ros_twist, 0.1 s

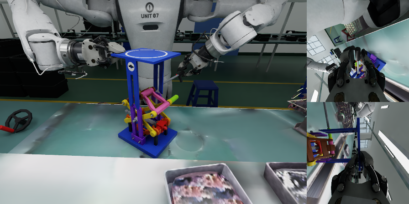R 395 -73 310, 11 99 1, 0 -1 100, 6. L 214 147 192, -41 -58 -71, 42 57 -71, 16. Camera 844 18 394, -87 0 -49, 0 100 0

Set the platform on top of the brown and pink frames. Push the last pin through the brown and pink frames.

right_twist: {linear: {x: -0.004, y: -0.002, z: -0.023}, angular: {x: 0.00, y: 0.00, z: 0.00}}
right_gripper: {position: 0.000}
left_twist: {linear: {x: 0.000, y: 0.000, z: 0.000}, angular: {x: 0.00, y: 0.00, z: 0.00}}
left_gripper: {position: 0.000}
